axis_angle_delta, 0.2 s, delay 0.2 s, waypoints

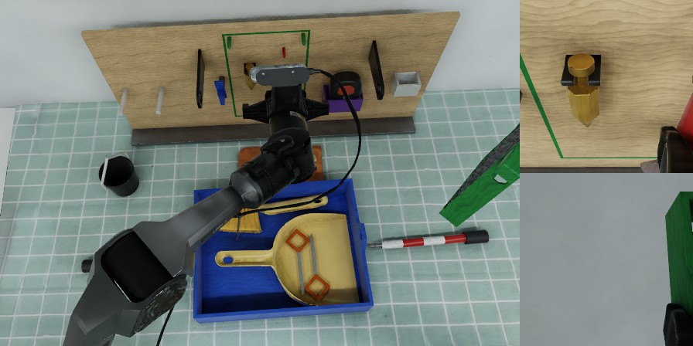R 310 -362 458, 98 21 -4, -8 19 -98, 5. L 505 -28 199, 87 3 -49, 3 -100 -1, 18. Camera 12 -9 858, 45 3 -89, 0 -100 -4

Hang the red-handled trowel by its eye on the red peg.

right position: 0.0 0.0 0.1; rotation: 0.80 0.55 -0.24 0.2; gripper: 0.0
left position: 0.8 -0.3 0.8; rotation: -0.94 -0.34 -0.08 1.3; gripper: 0.0
